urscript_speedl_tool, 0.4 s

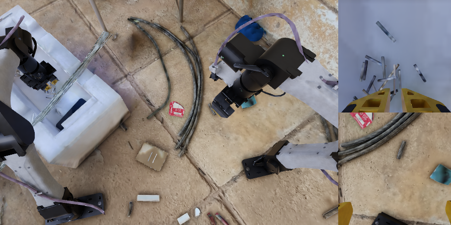R 171 585 255, -11 99 11, 71 0 70, 94. L -473 697 368, -8 100 5, 65 1 76, 10. Camera 796, -3 94 34, 100 3 0

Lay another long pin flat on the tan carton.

speedl(in_tool([0.000, 0.000, 0.000, 0.00, 0.00, 0.00]), a=5) # right
rq_move(1) # right
speedl(in_tool([-0.001, -0.001, 0.014, 0.01, -0.03, 0.00]), a=5) # left
rq_move(232) # left
